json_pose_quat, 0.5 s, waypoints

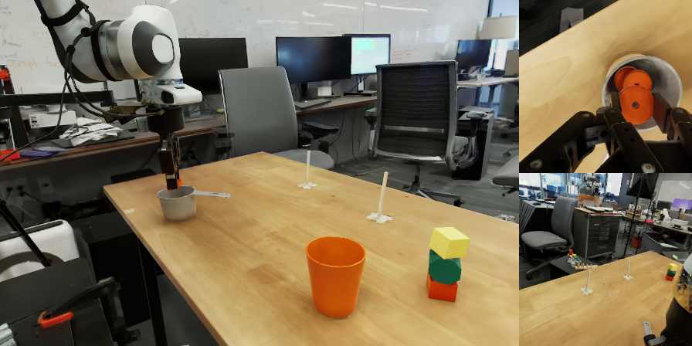R 396 338 89, -2 1 -100, 44 90 0, 36. Camera 194 -352 313, 50 81 -30, 84 -54 -5
{"arm": {"position": [0.396, 0.338, 0.089], "rotation": [0.009, -0.224, -0.975, -0.002], "gripper": 0.036}}

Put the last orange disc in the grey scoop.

{"arm": {"position": [0.403, 0.347, 0.084], "rotation": [0.004, -0.221, -0.975, 0.000], "gripper": 0.001}}
